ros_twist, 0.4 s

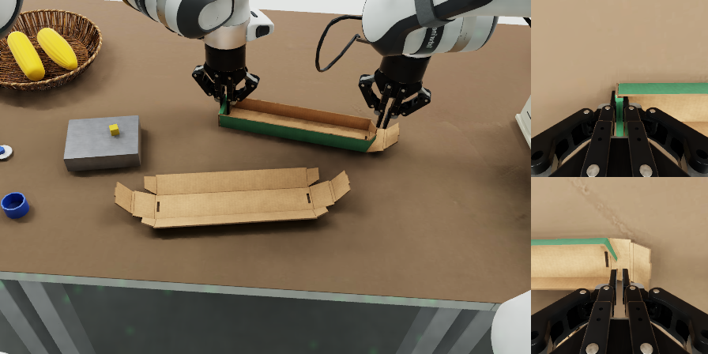R 494 -246 63, -1 7 -100, -22 -97 -6, 9. L 565 56 16, 1 1 -100, -20 -98 -1, 9. Camera -246 -17 721, 66 -1 -75, 3 -100 4

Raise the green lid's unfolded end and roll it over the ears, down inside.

right_twist: {linear: {x: -0.016, y: -0.082, z: -0.011}, angular: {x: 0.67, y: -0.10, z: -0.02}}
right_gripper: {position: 0.002}
left_twist: {linear: {x: 0.000, y: 0.000, z: 0.000}, angular: {x: 0.00, y: 0.00, z: 0.00}}
left_gripper: {position: 0.000}
